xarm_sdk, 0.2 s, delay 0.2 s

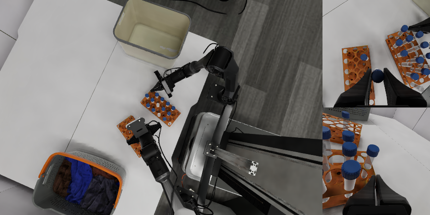R 384 -177 71, 62 67 -40, 78 -55 29, 0. L 348 29 199, 38 -30 -87, -62 -78 -1, 20. Camera 270 8 1033, 3 -12 -99, -92 -39 1
right.set_servo_cartesian([384.3, -177.2, 70.9, 144.5, -60.6, 86.8])
right.set_gripper_position(0)
left.set_servo_cartesian([347.9, 29.2, 198.6, -179.5, -29.1, -38.8])
left.set_gripper_position(171)

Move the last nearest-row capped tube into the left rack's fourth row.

right.set_servo_cartesian([379.1, -179.4, 60.5, 147.9, -59.6, 83.4])
left.set_servo_cartesian([363.7, 43.6, 183.4, -179.5, -29.1, -36.2])
left.set_gripper_position(65)
